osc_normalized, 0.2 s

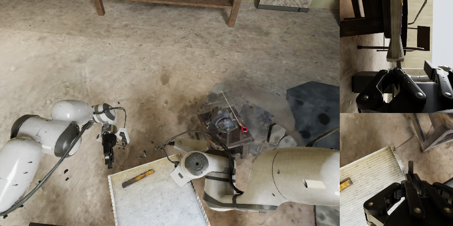R 363 -103 101, 33 1 -94, -1 -100 -1, 11. L 350 288 53, -96 -27 1, 1 -2 100, 54. Camera 35 -45 978, 58 5 -81, 9 -100 0

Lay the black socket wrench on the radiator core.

[-0.221, 0.251, 0.018, 0.002, 0.006, 0.035, 1.00, 0.000, 0.000, 0.000, 0.000, 0.000, 0.000, -0.20]
